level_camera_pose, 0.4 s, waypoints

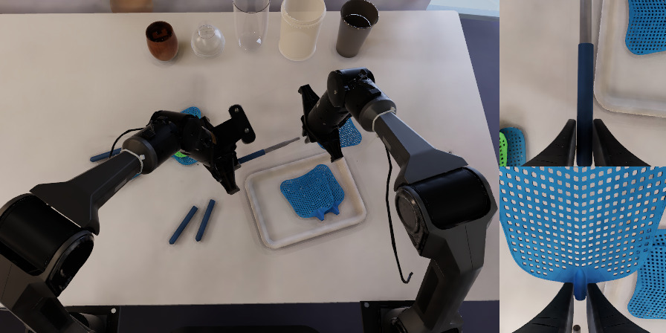R 132 783 388, -16 98 7, 38 13 -92, 9. L -33 773 321, 37 92 14, 38 -2 -92, 13. Camera 858, 0 93 38, 100 0 0
R533696347484598507538513408009 L492693330537592514538498408013

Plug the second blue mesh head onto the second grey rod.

R533694347484598509538515409000 L492694330536592513538498407000
